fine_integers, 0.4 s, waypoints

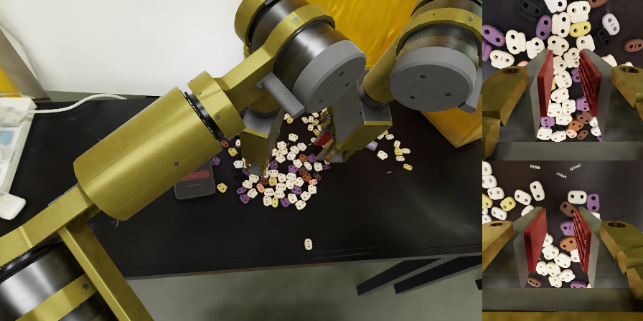R 539 -48 36, 20 7 -98, -98 0 -20, 23. L 512 71 35, 14 -8 -99, 90 -40 16, 21. Camera 207 141 559, 51 -5 -86, -5 -100 2
53920,-4836,3581,-20859,20789,-1371,2279,51206,7143,3451,25155,16335,1075,2072

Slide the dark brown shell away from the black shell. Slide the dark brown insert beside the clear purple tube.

53919,-4849,3578,-20849,20801,-1371,2400,56316,10309,3791,26183,15319,2545,2200
